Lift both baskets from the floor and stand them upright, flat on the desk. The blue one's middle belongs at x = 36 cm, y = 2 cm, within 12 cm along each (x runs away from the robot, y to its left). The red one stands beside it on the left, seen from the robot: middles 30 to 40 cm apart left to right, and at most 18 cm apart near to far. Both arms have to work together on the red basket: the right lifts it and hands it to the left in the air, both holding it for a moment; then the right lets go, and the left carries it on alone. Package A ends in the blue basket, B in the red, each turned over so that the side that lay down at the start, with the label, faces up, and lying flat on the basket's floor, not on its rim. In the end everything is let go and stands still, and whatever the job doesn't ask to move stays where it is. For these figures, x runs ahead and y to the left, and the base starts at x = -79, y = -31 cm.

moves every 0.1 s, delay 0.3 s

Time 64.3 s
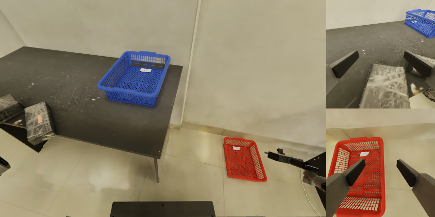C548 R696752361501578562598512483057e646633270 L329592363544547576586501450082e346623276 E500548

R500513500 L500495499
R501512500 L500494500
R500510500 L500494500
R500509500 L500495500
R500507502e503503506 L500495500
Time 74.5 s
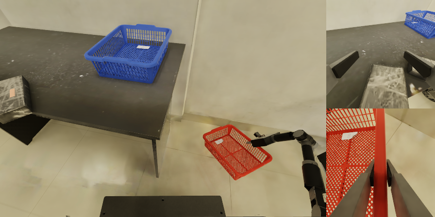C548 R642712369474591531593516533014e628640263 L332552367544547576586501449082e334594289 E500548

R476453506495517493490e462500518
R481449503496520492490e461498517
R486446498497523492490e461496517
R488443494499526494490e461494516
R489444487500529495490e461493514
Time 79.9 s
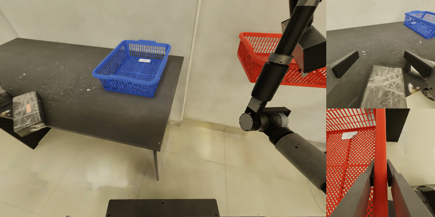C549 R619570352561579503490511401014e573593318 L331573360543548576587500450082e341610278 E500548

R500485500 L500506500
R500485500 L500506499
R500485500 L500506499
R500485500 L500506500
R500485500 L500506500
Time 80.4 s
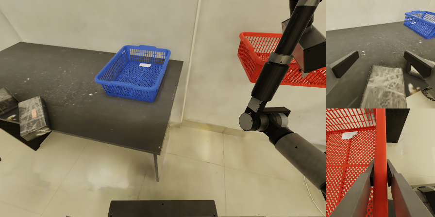C548 R620568356561579503489512401014e573591321 L331578364544548576587501450082e344613280 E500548

R500486500 L500506500
R500486500 L500506500
R500486500 L500506499
R500485500 L500505499
R500485500 L500505500
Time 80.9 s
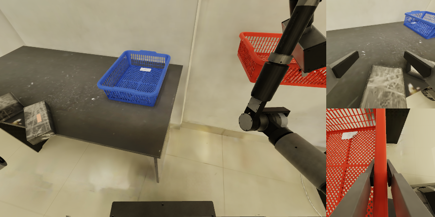C548 R618570352561579502488512401014e571592318 L330588363544548576586501449082e345620277 E500548

R500485500e505486501 L500506500
R500485500e505486501 L500506500
R501484500 L500505500
R500486500 L500506500
R500492500 L500506499
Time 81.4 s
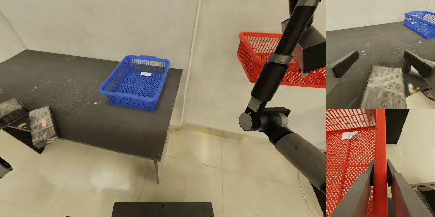C548 R621568351561579502489511401014e575591317 L333593360544548576587501450082e351622272 E500548

R500498500 L499506500
L499506500
L500506500
L500504500
hold
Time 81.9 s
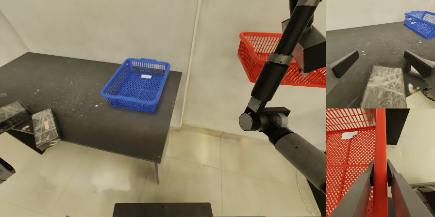C548 R619570353561579502489512401014e572592319 L330598363544548576586501450082e350625273 E500548

hold
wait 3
R491503500500496500490e496505497
R468514500503485501490e487519487
R442526497505474503490e477533476
R424532489505467504490e471539467
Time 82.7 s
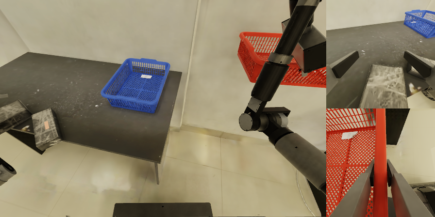C548 R617570353561579504491512401014e569595316 L330600362544548576586501450082e351626272 E500548

R420530481506465504490e470538463
R431524477505469504490e475531466
R457514482503480502490e484518477
R484505492501493501490e493507491
R497501498
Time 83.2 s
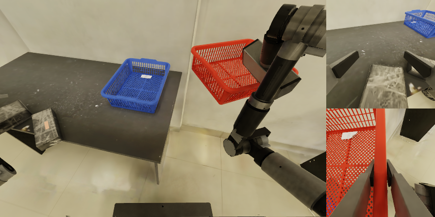C548 R580585346541581543545523414014e559609304 L330600362544548576586501450082e351626272 E500548

hold
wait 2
R499498503500499499490e500499501
R495495513500494497490e501497502
R488492524499488495490e501494505
R482490533498484494490e501491507
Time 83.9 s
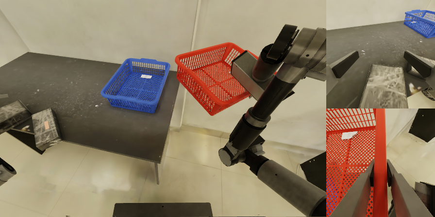C548 R576586344538580546551524417014e556612300 L330600362544548576586501450082e351626272 E500548

R476489541498480493490e501489509
R469489545498476493490e501487510
R462491546498474494490e501486511
R457492545498473495490e502485511
R453493541498473497490e502484511
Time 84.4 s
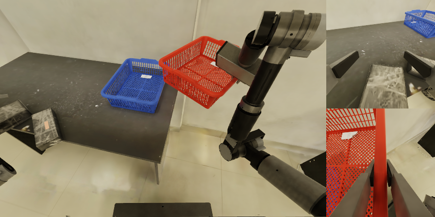C548 R564581364529577557579514440014e556608304 L330600362544548576586501450082e351626272 E500548

R453495536498475499490e501484510
R454496530498477500490e501485509
R458496523499480501490e501486508
R464496516499483502490e501489507
R474497510499488502490e501491505
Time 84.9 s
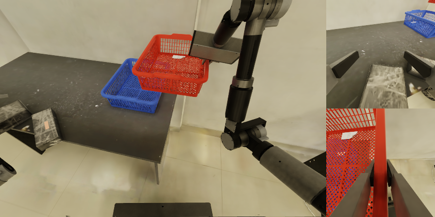C548 R538578385502578562599509486014e557601309 L330600362544548576586501450082e351626272 E500548

R486498506500494501490e501495503
R495499502e500498501
hold
hold
hold
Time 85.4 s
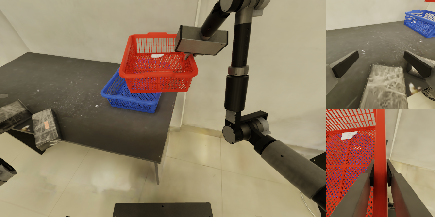C548 R526577390488579560599512504014e557597311 L330600362544548576586501450082e351626273 E500548

hold
L502498502e500498502
L509495507498501499500e500496506
L519491513496501497500e501493512
L527486519495501497500e502491517
L535481523494501498500e503487521
L542476525494500498500e504484525
L547472526493500498500e505481529
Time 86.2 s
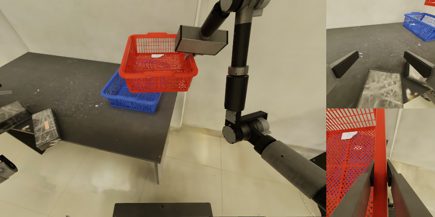C548 R526577390488579560599512505014e557597311 L337596368546550573586495450082e351623278 E500548

L551468525493500498500e506477531
L556464523493499500500e507474532
L558462520494498501500e507471533
L559460517495497501500e508469532
L558459513496496502500e508466531
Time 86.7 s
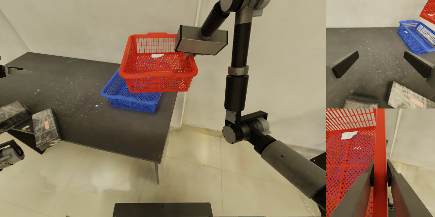C548 R526577390488579560599512505014e557597311 L363582381546558567587484453082e354612292 E500548

L557459508497495502500e509465529
L554461504498495502500e509465526
L550463501500495503500e509465523
L545466498501494503500e509467520
L540470496502495502500e509470517
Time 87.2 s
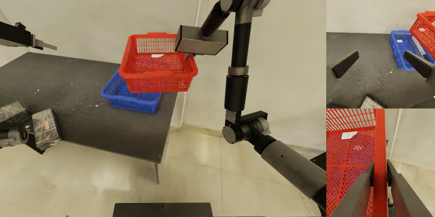C548 R526577390488579560599512505014e557597311 L393561388539565566591482464082e358596307 E500548

L534475496502496502500e508473514
L527480496502496502500e506477511
L519485496502497501500e504483507
L511492497e503490504
L504497499e501496502
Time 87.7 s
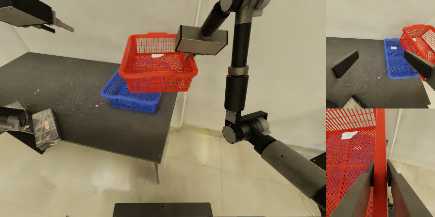C548 R526577390488579560599512505014e557597311 L413546387529564571595486473082e362582316 E500548

hold
hold
hold
hold
L505503503498499500500e507499503
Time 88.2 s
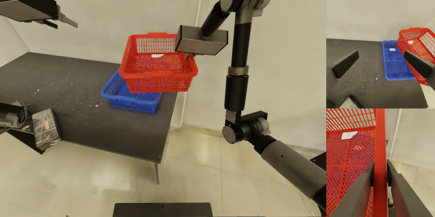C548 R526577390488579560599512505014e557597311 L416544386529563572596487474082e366578319 E500548

L520510512495496499500e525500510
L541519519492493499500e546501516
L559525519490491500500e564499518
L570525514490490501500e575497516
L575521507491490503500e578494511
L570514499494491504500e573491505
L557507493497493504500e558492500
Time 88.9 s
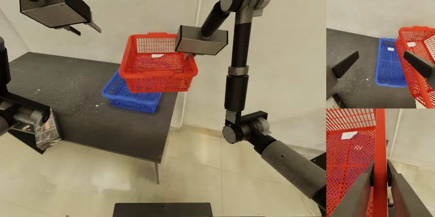C548 R526577390488579560599512505014e557597311 L438555395518574565598483492082e388578324 E500548

L536503493499496503500e536494498
L515501497e514497499
L503500500
hold
hold
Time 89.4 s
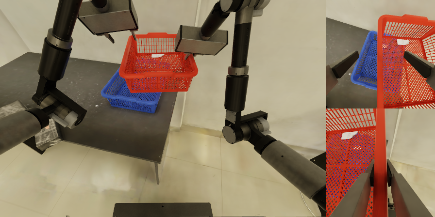C548 R526577390488579560599512504014e557597311 L462559393506578562599489504082e414577326 E500548

hold
L500517503e497513498
L502549506e491538491
L502557504e491542489
L501531501e496521494
L500507500
hold
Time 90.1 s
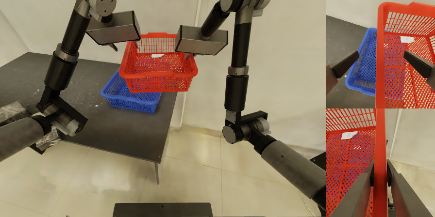C548 R526577390488579560599512505014e557597311 L463575395506578562599489504082e412584324 E500548

hold
hold
L500499500500500500460
L500499500500500500460
L500500500500500500460
L500500500500500500460
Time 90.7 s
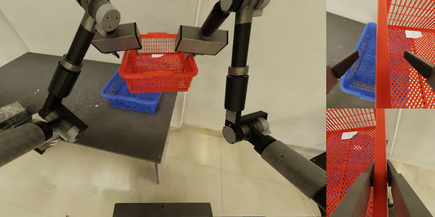C548 R526577390488579560599512505014e557597311 L462576395506578562599489505055e411588323 E500548

L500500500500500500477
L500499500500500500487
L500499500500500500487
L500500500500500500487
hold
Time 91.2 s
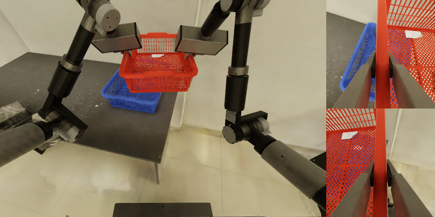C548 R526577390488579560599512505014e557597311 L463576395506578562599489504014e411588323 E500548

hold
hold
hold
R500500500500500500540
R500500500500500500540
R500499500500499500524
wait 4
R500494500500500500525
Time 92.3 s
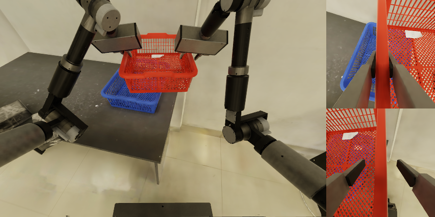C548 R526577390487579560599512505057e557596311 L462577395506578562599489504014e411588323 E500548

R500488500500500500525
R500485500
R500485500e490487501
R500485500e469486488
R498486499
R496491498
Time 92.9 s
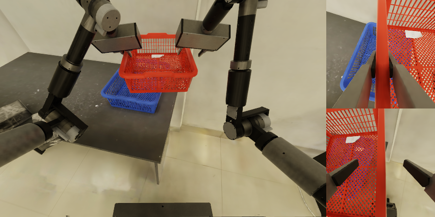C548 R527571391488578561599512505081e555592312 L462577395506578562599489504014e411588323 E500548

R499489500
R498487499
R500485500
R499485500
R499485500 L500502500
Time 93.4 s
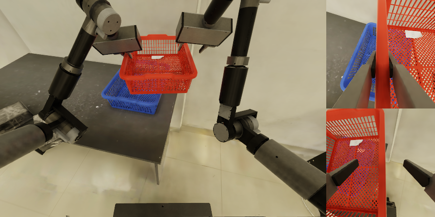C548 R531567392488578561599512505081e552588310 L467578397506578562599489504014e415590325 E500548

R500485500 L500504500
R500489500 L500505500
R500489500 L500505499
R500487500 L500506500
R500484500 L501505500
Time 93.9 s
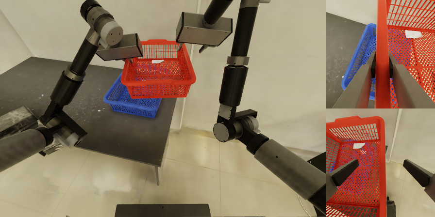C549 R527567389488578561599512504081e547588307 L463584395506578562599489504014e409593320 E500548

R500485500 L500504500
R499485500 L500504499
R500485500 L500505499
R500489500 L500506500
R500489500 L500506500
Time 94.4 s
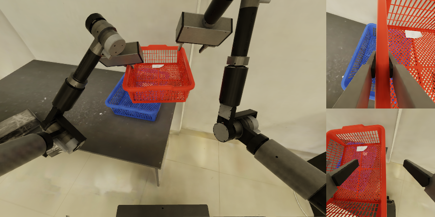C548 R526567390488578561599512505081e547588308 L462591395506578562599489504014e407599318 E500548

R500487500 L501506500
R500484500 L500504499
R500485500 L500504500
R500485500 L500505500
R500485500 L500506500
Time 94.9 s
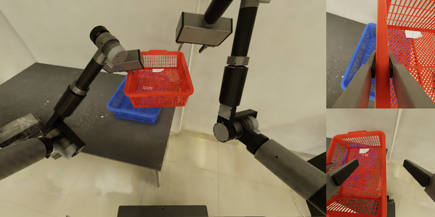C548 R523563389487578561599512505081e544584307 L459593394505578562599489505014e403599315 E500548

R500489500 L500506500
R500495500 L500505499
L500506500
L500506500
L500504500
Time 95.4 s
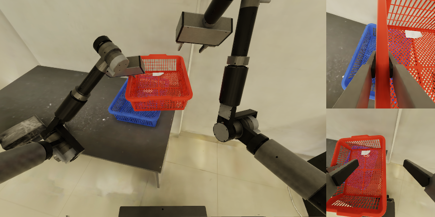C548 R528563391488578561599512504081e548585309 L464599396506578562599489503014e405603316 E500548

hold
hold
hold
hold
R517501502500501500500e507503503
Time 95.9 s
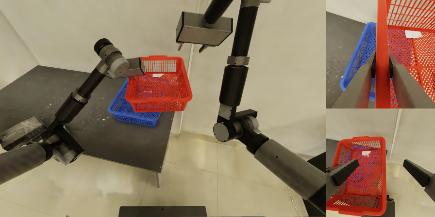C548 R528563391488578561599512504081e551586310 L464601396506578562599489503014e405604316 E500548

R560504504501505499500e527512510
R607509502502510497500e550522516
R634512492503513495500e565528516
R634512479503514493500e569528510
R611510473502512492500e561523504
R569506479501507495500e540515501
R526502491501503498500e516506499
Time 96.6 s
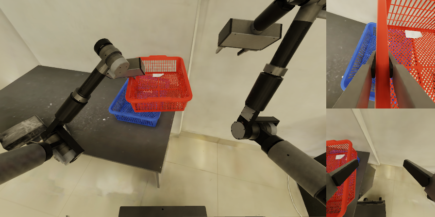C548 R581567387504576565599505488081e570594314 L464601396506578562599490503014e405604316 E500548

R505501498
hold
hold
hold
hold
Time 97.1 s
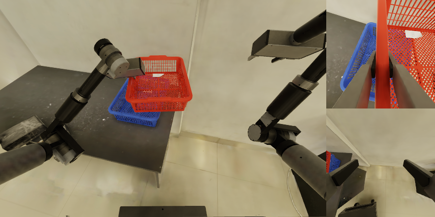C548 R599569381512575566598500482081e584600315 L464601396506578562599490503014e405604316 E500548

L497499502e500499500
L488499508499500501490e497498501
L477499515498501501490e493498501
L465498521498502501490e489498501
L454498525498502502490e486497501
L446497527497503502490e484496501
L440497527497503501490e482495501
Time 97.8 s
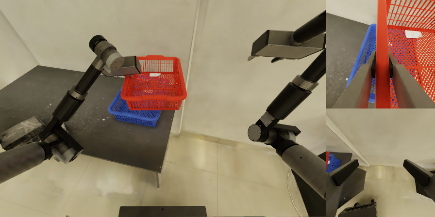C548 R599569381512575566598500482081e584600315 L455601402506580560600492501014e402603316 E500548

L434497527498503500490e480496500
L431497524499505499490e480496499
L429497521500505499490e481496499
L430497517501504498490e482496499
L434497513502504497490e482496498
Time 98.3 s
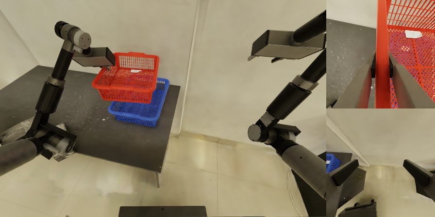C548 R599569381512575566598500482081e584600315 L422600416509583556600494492014e393601316 E500548

L438498510503504497490e484495498
L444498507503504497490e486495499
L452497504503504498490e488495499
L462497503503503498490e490496499
L473498502503502498490e493498499
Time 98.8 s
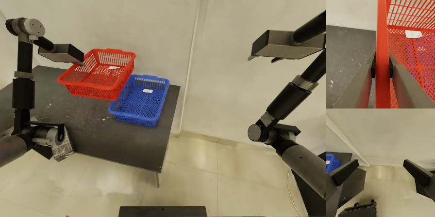C548 R599569381512575566598500482081e584600315 L387600423518580557598491482014e384600315 E500548

L484499500e496500499
L494500500e499500499
hold
hold
hold
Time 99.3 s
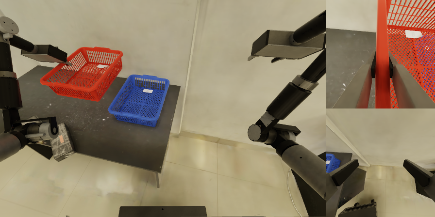C548 R599569381512575566598500482081e584600315 L375599424522577559597489478014e381598315 E500548

hold
L493504504e501499500
L476519513500499500490e502496502
L461538521500498500490e504493504
L459554521498499500490e505490505
L469561516497501499490e505489506
L482554511498502499490e505490505
